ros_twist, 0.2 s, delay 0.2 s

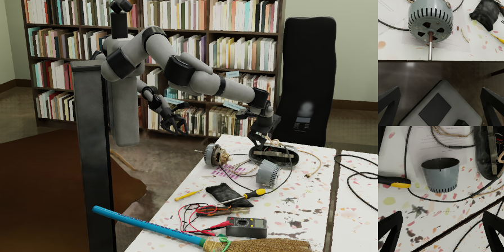R 499 -304 227, 24 36 -90, 75 52 41, 89. L 301 111 121, 36 -71 -61, -69 -64 34, 89. Base. Camera -234 -1644 826, 29 89 -34, 95 -31 0

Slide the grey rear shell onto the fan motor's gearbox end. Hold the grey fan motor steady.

right_twist: {linear: {x: 0.000, y: 0.000, z: 0.000}, angular: {x: 0.00, y: 0.00, z: 0.00}}
right_gripper: {position: 0.089}
left_twist: {linear: {x: 0.000, y: 0.000, z: 0.000}, angular: {x: 0.00, y: 0.00, z: 0.00}}
left_gripper: {position: 0.089}
cmd_vel: {linear: {x: 0.037, y: -0.035}, angular: {z: 0.06}}
